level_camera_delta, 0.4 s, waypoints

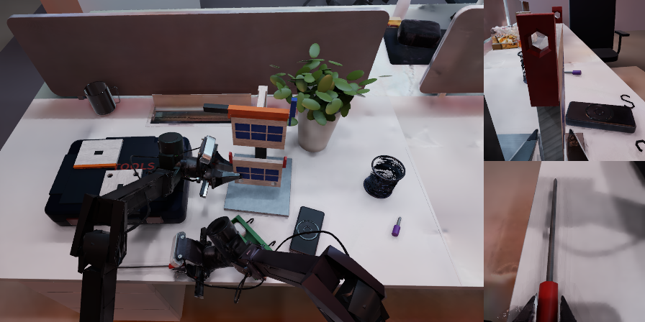R -191 793 278, -89 46 0, 0 1 100, 13. L -33 666 477, 99 1 -14, -14 0 -99, 11. Camera 815, -3 79 61, 100 3 0

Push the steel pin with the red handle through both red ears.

R637413498541498515487 L500500500500500500489
